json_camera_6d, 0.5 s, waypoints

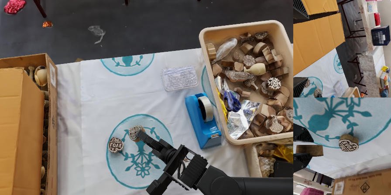R -22 133 867, -60 -29 75, -53 -55 -64, 23. L -424 144 477, 27 -53 81, 94 31 -11, 108. Camera 949, 0 -35 -94
{"right": {"position": [-0.022, 0.133, 0.867], "rotation": [-0.601, 0.780, -0.175, -0.532, -0.553, -0.641], "gripper": 0.023}, "left": {"position": [-0.424, 0.144, 0.477], "rotation": [0.194, -0.790, -0.582, 0.943, 0.314, -0.113], "gripper": 0.108}}

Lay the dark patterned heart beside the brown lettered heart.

{"right": {"position": [-0.030, 0.148, 0.876], "rotation": [-0.591, 0.788, -0.176, -0.530, -0.543, -0.652], "gripper": 0.012}, "left": {"position": [-0.424, 0.144, 0.477], "rotation": [0.194, -0.790, -0.582, 0.943, 0.314, -0.113], "gripper": 0.108}}
